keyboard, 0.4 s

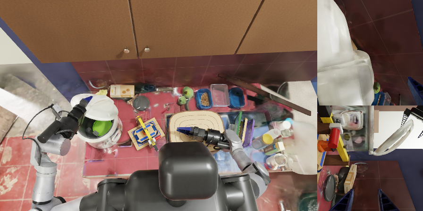R 106 1123 350, -99 1 15, -1 -100 0, 34. L -352 904 409, 18 50 84, 43 -81 39, 103. Camera 1307, -1 91 41, 100 1 0

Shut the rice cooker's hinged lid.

L> a23 f25 s38 i3 q2 j1
